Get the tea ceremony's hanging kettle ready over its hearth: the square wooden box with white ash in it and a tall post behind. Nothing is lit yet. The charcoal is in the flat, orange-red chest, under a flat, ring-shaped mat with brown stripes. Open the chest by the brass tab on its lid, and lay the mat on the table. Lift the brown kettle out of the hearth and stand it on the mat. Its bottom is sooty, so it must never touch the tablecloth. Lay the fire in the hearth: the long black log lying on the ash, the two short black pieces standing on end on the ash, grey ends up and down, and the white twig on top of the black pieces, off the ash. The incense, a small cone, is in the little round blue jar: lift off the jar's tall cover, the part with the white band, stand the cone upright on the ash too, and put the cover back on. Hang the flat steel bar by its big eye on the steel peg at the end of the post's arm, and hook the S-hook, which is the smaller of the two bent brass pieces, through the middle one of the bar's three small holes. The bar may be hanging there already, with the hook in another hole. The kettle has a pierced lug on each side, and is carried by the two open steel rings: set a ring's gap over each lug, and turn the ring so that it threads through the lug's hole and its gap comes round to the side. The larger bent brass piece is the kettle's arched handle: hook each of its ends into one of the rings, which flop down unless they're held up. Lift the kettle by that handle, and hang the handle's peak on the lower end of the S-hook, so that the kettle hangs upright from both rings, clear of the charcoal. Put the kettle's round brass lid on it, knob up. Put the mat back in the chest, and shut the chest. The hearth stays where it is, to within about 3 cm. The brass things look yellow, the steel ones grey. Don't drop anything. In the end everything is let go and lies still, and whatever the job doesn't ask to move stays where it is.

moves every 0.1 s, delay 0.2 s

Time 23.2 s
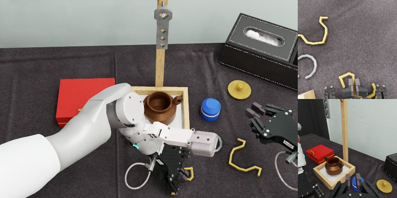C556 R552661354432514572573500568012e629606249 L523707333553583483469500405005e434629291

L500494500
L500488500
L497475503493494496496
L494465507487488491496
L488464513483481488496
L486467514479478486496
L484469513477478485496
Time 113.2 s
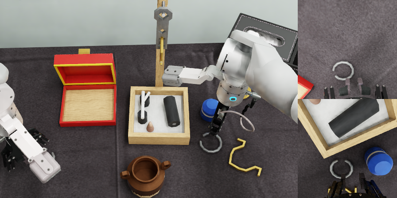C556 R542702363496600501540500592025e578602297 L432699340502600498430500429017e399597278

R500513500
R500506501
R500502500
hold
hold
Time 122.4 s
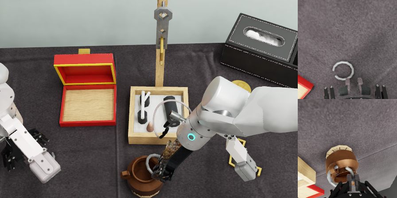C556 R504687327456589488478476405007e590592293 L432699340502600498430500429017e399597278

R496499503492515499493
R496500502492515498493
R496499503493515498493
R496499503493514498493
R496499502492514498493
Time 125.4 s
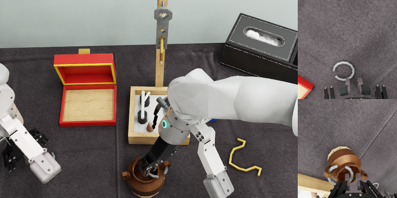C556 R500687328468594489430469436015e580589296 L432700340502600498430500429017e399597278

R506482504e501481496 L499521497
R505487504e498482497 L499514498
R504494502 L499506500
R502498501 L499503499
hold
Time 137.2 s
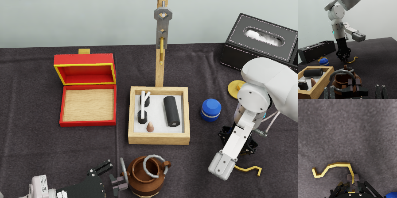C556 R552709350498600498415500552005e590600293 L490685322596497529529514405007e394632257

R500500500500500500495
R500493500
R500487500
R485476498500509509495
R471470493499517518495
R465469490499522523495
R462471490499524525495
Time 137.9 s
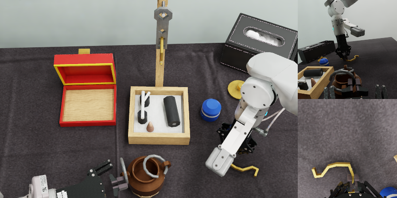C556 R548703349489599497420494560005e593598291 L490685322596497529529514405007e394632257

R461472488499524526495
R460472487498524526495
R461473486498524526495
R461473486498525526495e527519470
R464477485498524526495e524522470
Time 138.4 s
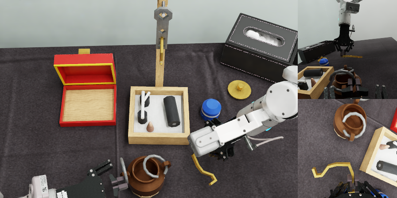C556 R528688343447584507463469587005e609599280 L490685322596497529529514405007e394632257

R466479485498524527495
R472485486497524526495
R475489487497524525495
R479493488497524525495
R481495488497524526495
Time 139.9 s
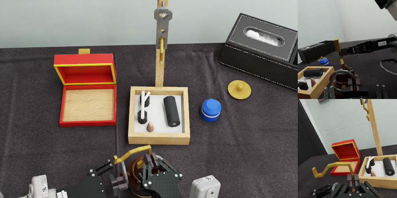C556 R500673333463498593587534536005e600648262 L490685322596497529529514405007e394632257

R498500499500504504495e490514485
R499502498
hold
hold
hold
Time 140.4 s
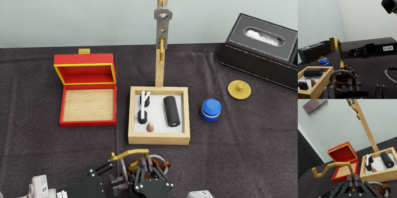C556 R498674331473496596586545526005e591657256 L490685322596497529529514405007e394632257

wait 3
R501506501499500501495
R501511502499500502495
R504515502
R506517502e501504490
R508515501e503503489
R511513502
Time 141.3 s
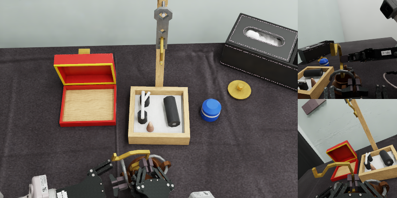C556 R499677332473496596585547526005e591657256 L490685322596497529529514405007e394632257

R511505502500500497495
R510500502501500495495
R506493502503500489495
R503489501504500484495
R502486500505500482495
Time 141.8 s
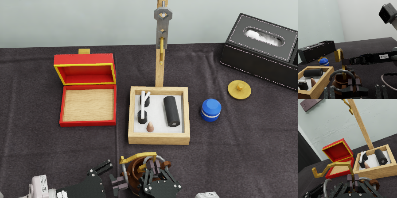C556 R502680333473496596587541526005e593657253 L490685322596497529529514405007e394632257

R502485500505501481495e507499494
R504485500505501480495e507499491
R507486500504501481495
R510488502505501480495
R511488503506500480495
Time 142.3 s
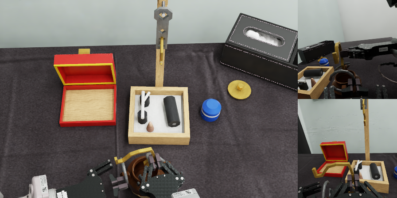C556 R503674333472497596596506528005e596655253 L490685322596497529529514405007e394632257

R512492502505500480495e513494493
R514493503506500479495e512495490
R512499502505501480495
R508502501505501480495
R502502500505500480495
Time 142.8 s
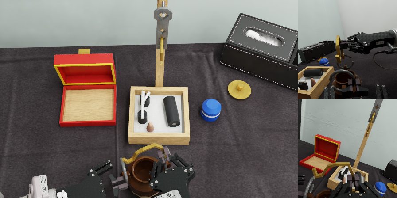C556 R508669335471497596591467527005e602652252 L490685322596497529529514405007e394632257

R500503500505500479495
R497503499506500479495e498502499
R494503498506500480495e496505498
R491504497502500489495
R488502497500500497495
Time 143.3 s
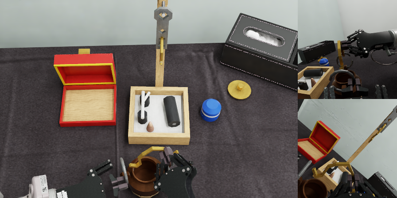C556 R509671335470497595571433520005e602651253 L490685322596497529529514405007e394632257

R487500496
R487500496
R493500497498500508495
R498499499496500515495e497508486
R502500500497500512495e499506486
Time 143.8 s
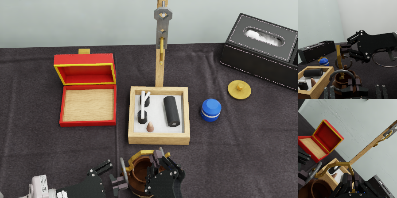C556 R503671333470498595568430520005e598654253 L490685322596497529529514405007e394632257

R503501499498500507495
R502501500499500503495
hold
hold
hold
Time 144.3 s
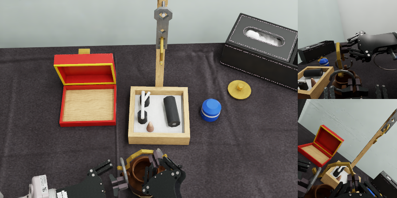C556 R503671333470497595578441522005e598656250 L490685322596497529529514405007e394632257

hold
hold
hold
hold
hold
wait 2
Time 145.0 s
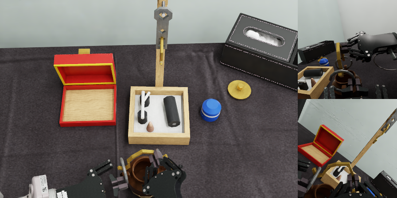C556 R503671333470497595578441523005e598655250 L490685322596497529529514405007e394632257

hold
L499500500500500500514
L500500500500500500506
hold
hold
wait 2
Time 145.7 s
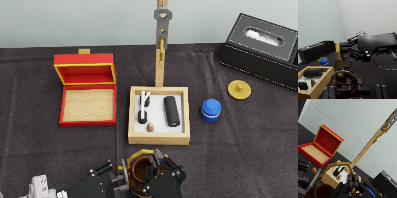C556 R503671333470497595578441523005e598655250 L490685322596497529529514405013e394632257

hold
R501498501 L495501499
R503496501 L490501498
R504492501 L479502496
R504490502 L471502494
R502483502 L467504492
R500477501 L466504492
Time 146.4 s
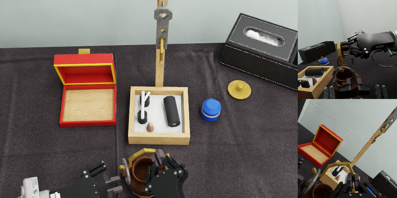C556 R505670333470498595578441523005e599655250 L485685321596496528528514405013e393631256

R501473507501502501495e499501500 L474504494e493500485
R504475514501503501495e496503501 L483503497e495502487
R506479524501506501495 L491501499
R508482531501508501495 L495501500
R508482535502509501495 L498501500
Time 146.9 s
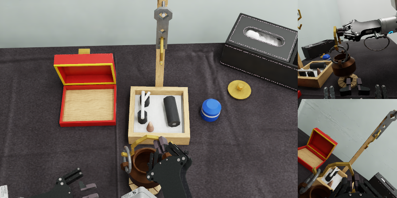C556 R506661338473499596578441521005e599654251 L474686318596497528528514405013e390630250

R509483535502509501495 L498501501
R509483535502509501495 L498500501
R509482535502509501495 Le500505493
R508483533501508501495 Le500506493
R507483531501507501495
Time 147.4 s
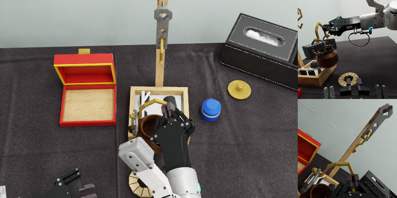C556 R510656354488499599580441509005e591656257 L473686318596497528529514405013e389630250

R505486522501505500495
R503490514502504500495
R500494506
R499495502
R499494501
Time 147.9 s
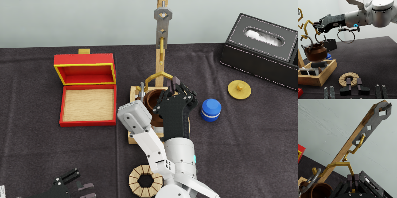C556 R513652366498499600581441501005e585657262 L473686318596497529529514405013e389631248

R500494501
R500494500
R500495500
R500495500
R500495500
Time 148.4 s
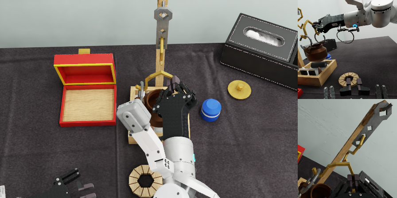C556 R513651366498498600581441501005e584657262 L473686318596497529529514405013e389631248

R500495500
R500495500
R500496500
R499497501
hold
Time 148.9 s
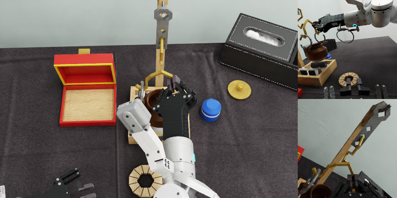C556 R513651366498498600581441500005e584657262 L473686318596497529529514405013e389631248

hold
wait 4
R501500504499500500495
R501500509
R500501512
R500502513
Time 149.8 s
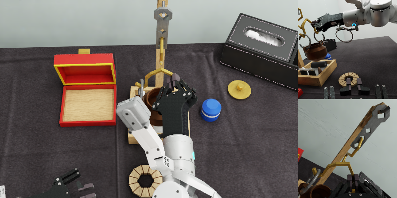C556 R513650367499498600581441500005e583656263 L473686318596497529529514405013e389631248

R500502513
R500502513
R500503511
R500504510
R500506509
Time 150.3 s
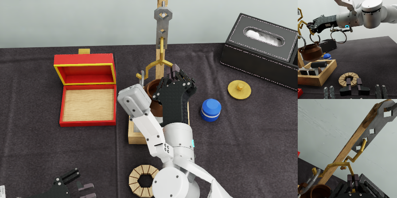C556 R513651373499498600581441500005e582655266 L473686318596497529529514405013e389631248

R499507507
R499508504
R499508501
R498505500
R498503499
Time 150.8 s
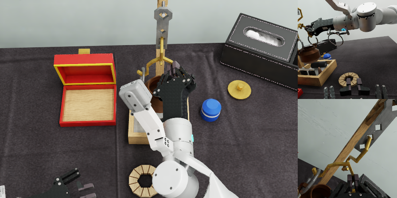C556 R514653377499498600581442499005e581655267 L473686318596497529529514405013e389631248

R498502499
R498502499
R498502499
R498502499
R499502499
R499502499
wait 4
R500501500500500500514
R500500500500500500510
R500501500499500500508
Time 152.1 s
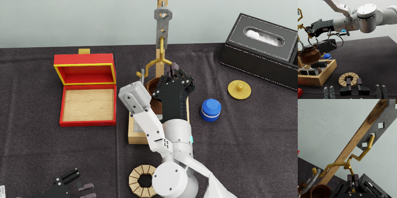C556 R513654377498498600581441500006e580655267 L473686318596497529529514405013e389631248

hold
R501502501
R501502501
R501502495
R501502489
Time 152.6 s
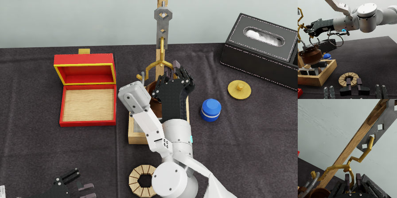C556 R513654377498498600581442500014e581655267 L473686318596497529529514405013e389631248

R501503476
R500504466
R509514469497500504500
R520523476495501507500
R535533498491503511500
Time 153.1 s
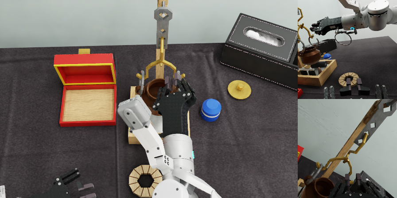C556 R514654367498499600582443501014e584657262 L473686318596497529529514405013e389631248

R542539516489503514500
R548539525489504514500
R548540526489505513500
R548539526489505514500
R548539526490504514500
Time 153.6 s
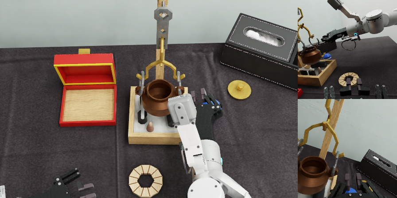C556 R530671371500516599593463506014e591657255 L473686318596497529529514405013e389631248

R548538525490504513500
R549539525489505513500e500499502
R545533525490505513500e497499505
R540531522491504512500
R527521516494503508500
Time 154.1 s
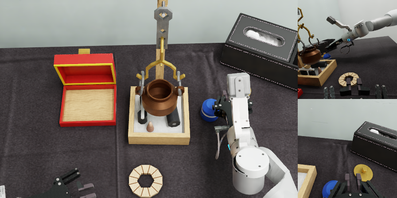C556 R552691385499536593599489505014e594656255 L473686318596497529529514405013e389631248

R519513510497502505500
R506506505499501503500
R504502501
hold
hold
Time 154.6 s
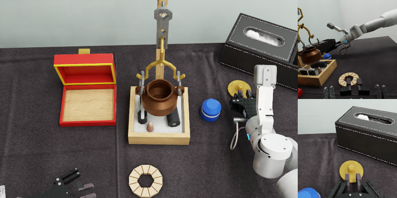C556 R562699391498543590600500502014e593655258 L473686318596497529529514405013e389631248

hold
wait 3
R500504505499500500513
R500506510499500500513
R499509518500499500509
R498510523
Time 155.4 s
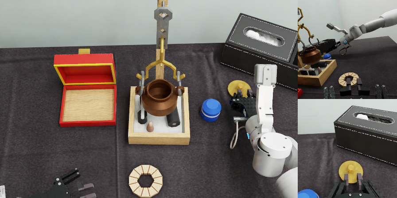C556 R562700392499544590600501501022e592655259 L473686318596497529529514405013e389631248

R499508518
R498504512
R498502505
R498500502
hold
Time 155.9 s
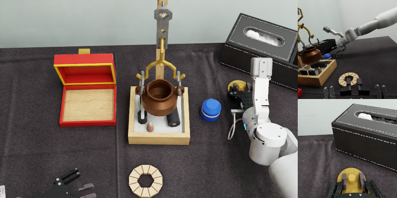C556 R562704399498544590600501501027e586653266 L473686318596497529529514405013e389631248

hold
R498500500
R498500500
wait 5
R499500500500500500473
R499500500500500500473
R500500500500500500484
R500500500500500500485
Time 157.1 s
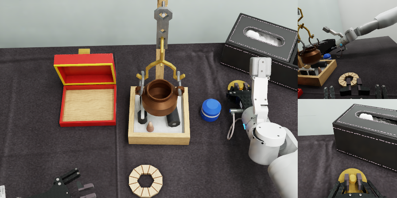C556 R562704400498543590600501502016e586653266 L473686318596497529529514405013e389631248

R500500500500500500485
R500500500500500500485
R500493500
R500486500
R491475489
R482468478500499500490
R466466466501497500490
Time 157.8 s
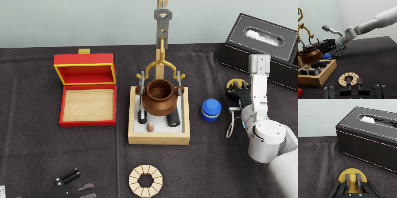C556 R560700399498544590600500502015e587653265 L473686318596497529529514405013e389631248

R462468460501497500490
R457471457500496501490
R459470457500496500490
R459469458501496500490
R458470457500496501490
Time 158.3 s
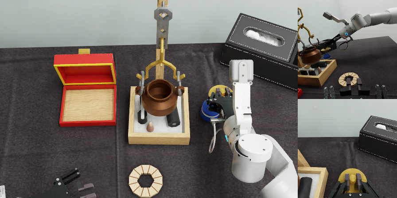C556 R543684380494544590600500507015e592657255 L473686318596497529529514405013e389631248

R454472458500495501490
R450471461500495501490
R448479474500492501490
R444485487500489501490
R461492497500492500490e483503510
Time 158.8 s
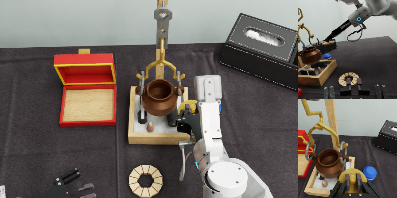C556 R521670360487544589599500515015e588661250 L473686318596497529529514405013e389631248

R474495503501494501490e488502508
R490499503
R498499501
hold
hold
